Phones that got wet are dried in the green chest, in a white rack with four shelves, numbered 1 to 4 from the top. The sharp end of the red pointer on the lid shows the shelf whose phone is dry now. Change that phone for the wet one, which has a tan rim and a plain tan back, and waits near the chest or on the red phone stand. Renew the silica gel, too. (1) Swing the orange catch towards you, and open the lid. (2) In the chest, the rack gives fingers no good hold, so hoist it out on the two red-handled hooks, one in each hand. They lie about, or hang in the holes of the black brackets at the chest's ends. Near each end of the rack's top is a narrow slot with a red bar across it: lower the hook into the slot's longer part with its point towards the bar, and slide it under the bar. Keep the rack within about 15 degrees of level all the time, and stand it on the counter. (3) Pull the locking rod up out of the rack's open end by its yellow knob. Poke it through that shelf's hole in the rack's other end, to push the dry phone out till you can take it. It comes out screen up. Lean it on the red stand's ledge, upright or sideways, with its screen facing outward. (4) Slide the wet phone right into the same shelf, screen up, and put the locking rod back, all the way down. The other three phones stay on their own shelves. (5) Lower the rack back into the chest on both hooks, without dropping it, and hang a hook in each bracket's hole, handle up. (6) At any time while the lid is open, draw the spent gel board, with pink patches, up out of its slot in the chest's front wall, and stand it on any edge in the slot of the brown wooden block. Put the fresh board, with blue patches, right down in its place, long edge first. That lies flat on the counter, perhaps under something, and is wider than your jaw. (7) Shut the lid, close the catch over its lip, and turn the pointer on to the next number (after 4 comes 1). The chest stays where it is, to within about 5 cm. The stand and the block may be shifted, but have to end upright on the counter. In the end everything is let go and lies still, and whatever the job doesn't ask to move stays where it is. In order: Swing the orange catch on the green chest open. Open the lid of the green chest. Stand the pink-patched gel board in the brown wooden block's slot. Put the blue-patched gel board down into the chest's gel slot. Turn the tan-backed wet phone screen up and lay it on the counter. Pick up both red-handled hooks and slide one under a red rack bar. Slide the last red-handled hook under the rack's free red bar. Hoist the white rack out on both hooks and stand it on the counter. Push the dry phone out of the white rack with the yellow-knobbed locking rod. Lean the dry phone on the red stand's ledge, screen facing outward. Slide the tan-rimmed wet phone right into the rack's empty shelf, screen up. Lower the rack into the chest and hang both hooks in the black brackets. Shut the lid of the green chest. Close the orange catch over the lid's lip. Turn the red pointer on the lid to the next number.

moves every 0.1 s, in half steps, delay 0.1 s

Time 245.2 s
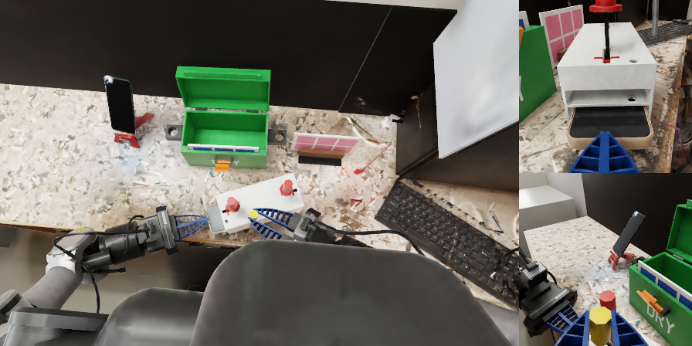C575 R498666272415522547550510586016e616627211 L470711276595511528529499404000e405647222

L527500505
L525500507
L523500507
L519500504
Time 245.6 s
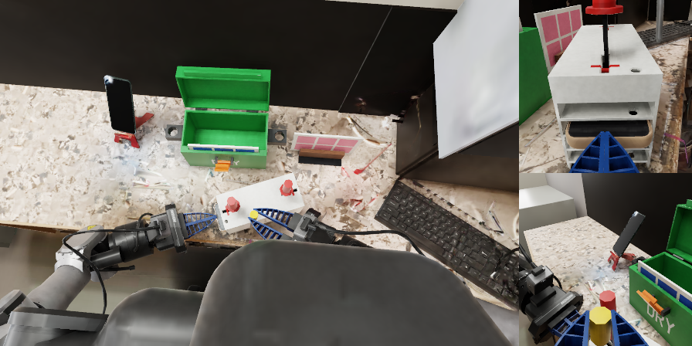C575 R498666272415522547550510586016e616627211 L475711277595511529529499404000e406648222

L517500504
L517502504
L512500502
L510500501
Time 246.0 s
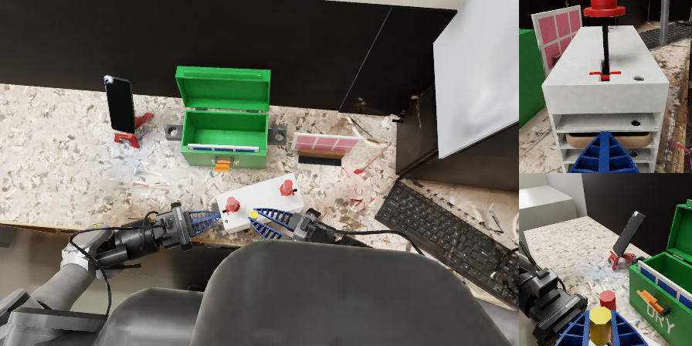C575 R498666272415522547550510586016e616627211 L478711278595511528529499404000e407648222

L512502502
L512502502
L510500503
L510500501
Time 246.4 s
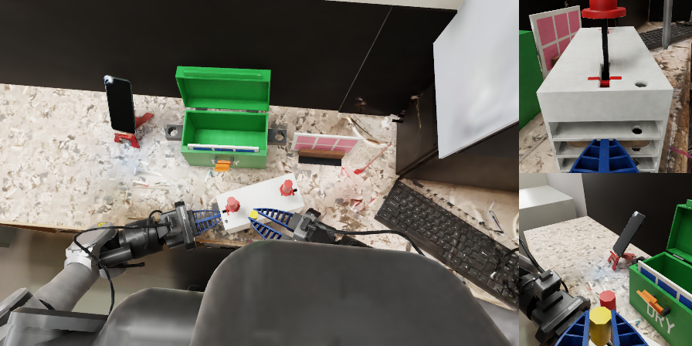C575 R498666272415522547550510586016e616627211 L480711279595511528529499404000e408649223

L510502501
L508502501
L508502501
L508502501
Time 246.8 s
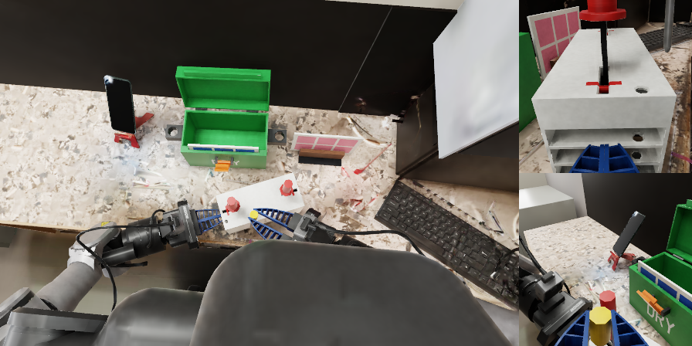C575 R498666272415522547550510586016e616627211 L482711279595511528529499404000e408649223

L510500501
L510500503
L510500503
L510502503
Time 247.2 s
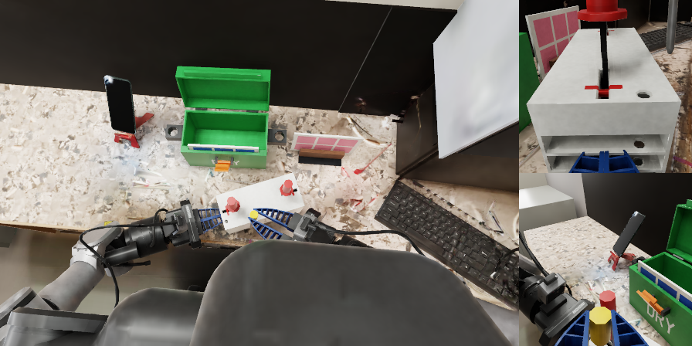C575 R498666272415522547550510586016e616627211 L484711280595511528529499404000e409649223

L510500501
L510500501
L506500501
L504498501
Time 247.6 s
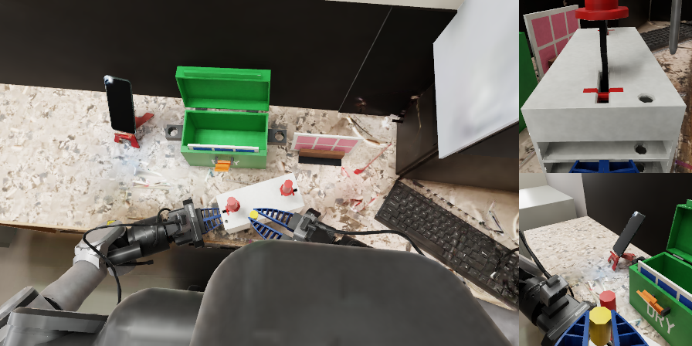C575 R498666272415522547550510586016e616627211 L485712280595512529529499404000e409650223

hold
hold
R488500500502498498490 L489498495500500500514
R478500501504496497490 L479496493500500500506
R472496500504496497490 L470496490
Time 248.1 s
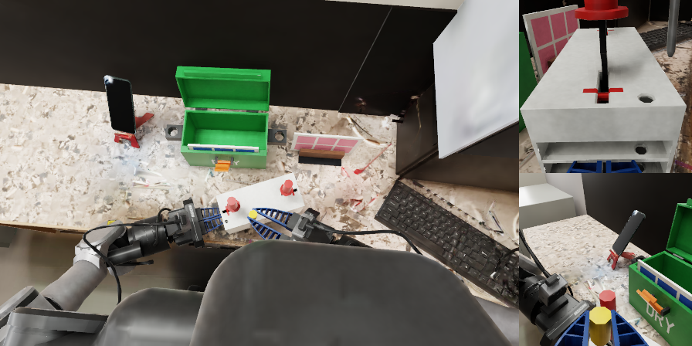C575 R497666272415523547550509586016e616627213 L485711280595512528528499404005e409650223

R472496502504496497490 L467498492
R472494500504496497490 L467500492
R476496499504496499490 L471502492
R481496496 L477502493
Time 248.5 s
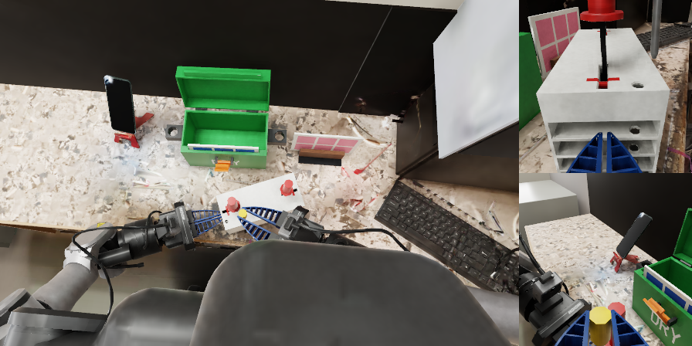C575 R492666273414524546548506587016e614628221 L479710278595511528528499404003e407648222

R484498500502498498490 L479500495499494504515
R482498500 L479496497499490508515
R480496499504496499490 L479494495497492508509
R484496498 L481494494497492506500
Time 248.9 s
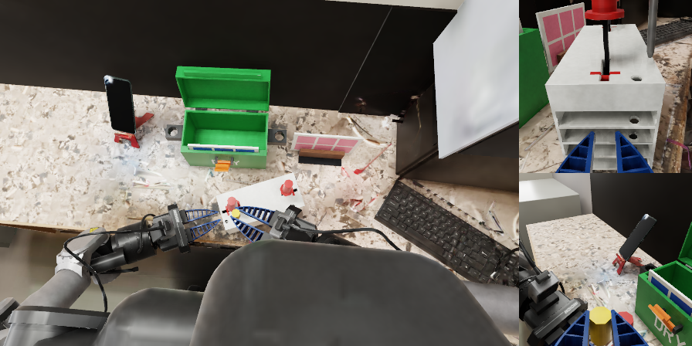C575 R489666273414524545547504588016e613629225 L476710277594514531532500405017e404646218

R488500502 L483496494499492504500
R488500500502498498490 L485498494499494504500
R490500499 L485498496499494504500
R490496499 L488496498499494504517
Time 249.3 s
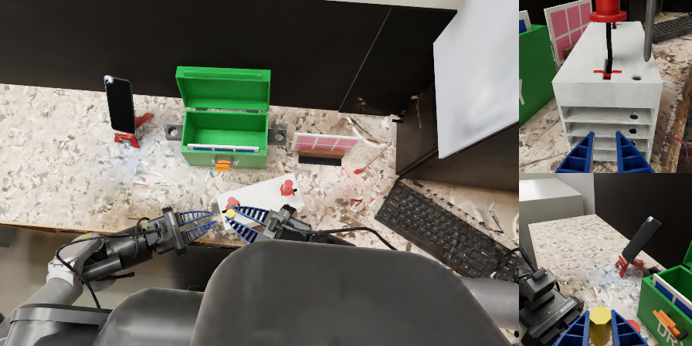C575 R487666273414524544546502589016e611630227 L474709277592517536536500407017e401643214

R490496499 L487498496497496504517
R490498499 L488498498497496504510
R490498499502498500490 L488500498499496504500
R492500499 L489498495498496502500
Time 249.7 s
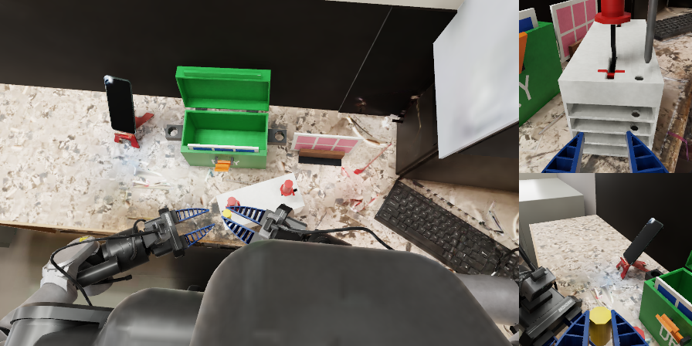C575 R485665273413524544545502589016e610631229 L472708276590520538539499408034e399641212

R492500501 L490498497498496502500
R492500501 L490500497499496504500
R492500501 L490500497499496504500
R494500499502498500490 L490498497499496504500
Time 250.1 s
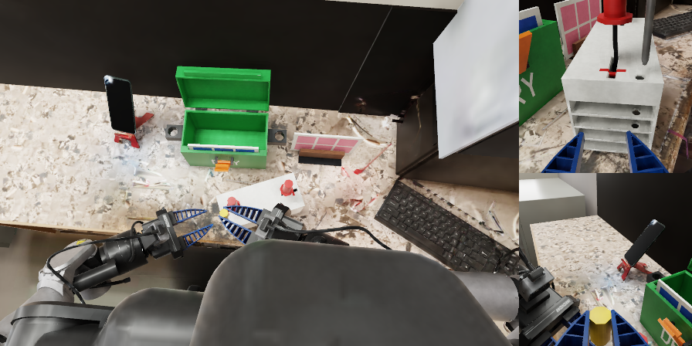C575 R483665273413524543545501589016e610631230 L471707276589522540541499409034e398639210

R494500499 L490498497499496504500
R492500499 L488498498498496502500
R492500499 L487500496498494502500
R494500501502500498490 L490500497499496504500
